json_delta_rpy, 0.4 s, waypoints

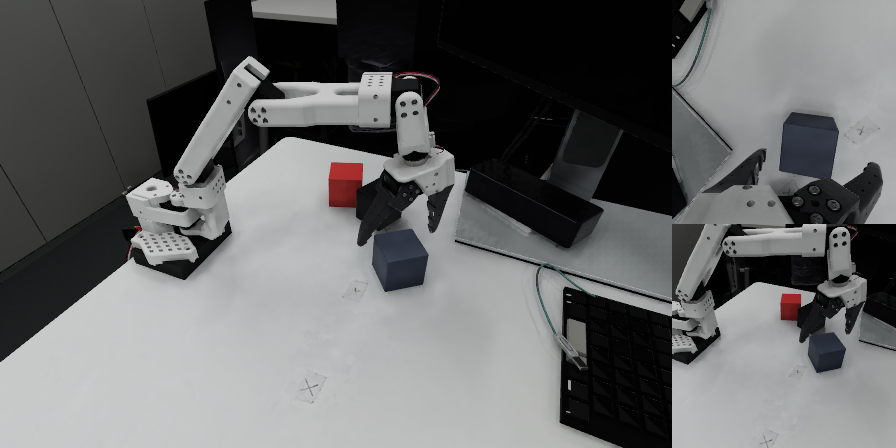R 273 70 67, 20 6 -98, -73 -66 -19, 78. Camera 326 -288 353, -31 72 -62, 92 39 -1

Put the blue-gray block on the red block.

{"arm": {"position": {"x": -5.4, "y": -5.1, "z": -27.4}, "rotation": {"roll": -0.3, "pitch": 1.3, "yaw": 0.0}, "grip": 0.68}}
